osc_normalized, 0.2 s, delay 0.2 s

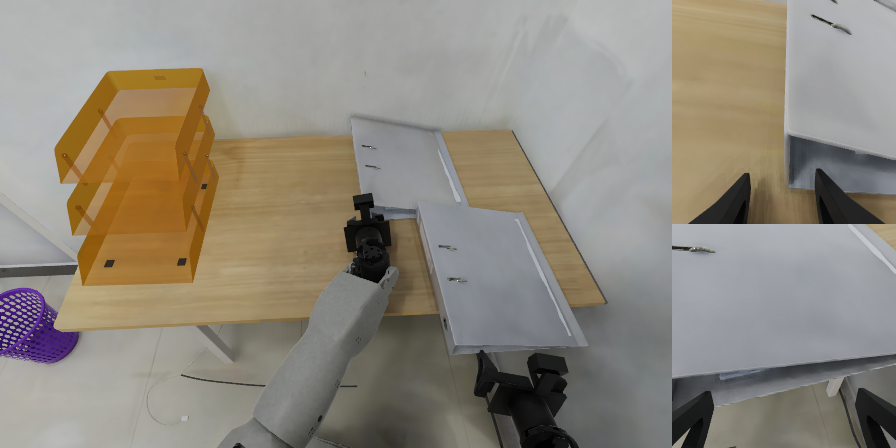R 375 -184 42, 87 14 -48, 12 -99 -7, 87. L 636 148 28, 86 27 -42, 36 -92 13, 40. Base. Head 16 55. Camera 139 73 694, 56 17 -81, 28 -96 -1

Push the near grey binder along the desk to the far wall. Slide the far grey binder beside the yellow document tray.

[0.030, 0.009, -0.010, -0.005, 0.013, 0.005, -0.96, 0.043, 0.014, -0.027, -0.001, 0.008, -0.001, 0.34, 0.000, 0.000, 0.000, 0.000, 0.000]
